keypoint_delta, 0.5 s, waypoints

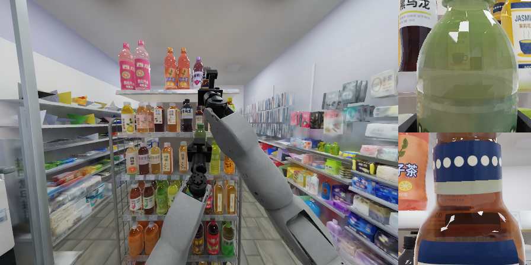R 38 -149 556, -9 -50 86, 100 -4 9, 43. L 4 100 547, 5 -55 84, 100 3 -3, 63. Base. Camera 61, 0 9 100, 100 1 0

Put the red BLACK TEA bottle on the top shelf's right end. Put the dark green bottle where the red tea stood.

R591313518551536524467540515 L516333508448489498528494491 B500500500
